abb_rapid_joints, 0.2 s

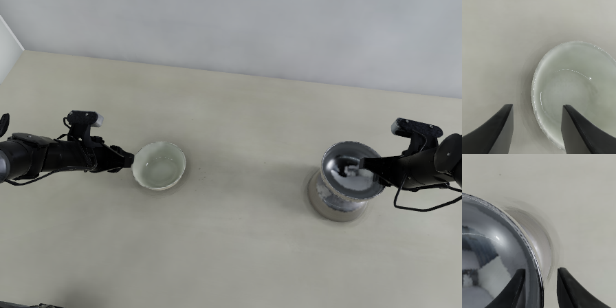R joints -3 99 -62 13 40 -8, 376 -294 121, 33 11 -94, -5 -99 -13, 24. L joints 13 97 -41 -68 29 76, 351 276 95, 49 -35 -80, -19 -94 29, 36. Camera 31 -23 728, 50 8 -86, 15 -99 0
T_ROB_R: MoveAbsJ [-2.8,99.3,-62.2,12.9,40.4,-8.5], vmax, fine, tool0;
T_ROB_R: g_MoveTo 24.1;
T_ROB_L: MoveAbsJ [13.4,96.8,-41.4,-67.9,29.4,76.2], vmax, fine, tool0;
T_ROB_L: g_MoveTo 36.2;

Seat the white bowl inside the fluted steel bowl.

T_ROB_R: MoveAbsJ [-2.8,98.4,-62.2,12.8,41.3,-8.4], vmax, fine, tool0;
T_ROB_R: g_MoveTo 26.1;
T_ROB_L: MoveAbsJ [10.0,103.9,-43.3,-80.4,25.2,87.4], vmax, fine, tool0;
T_ROB_L: g_MoveTo 34.8;
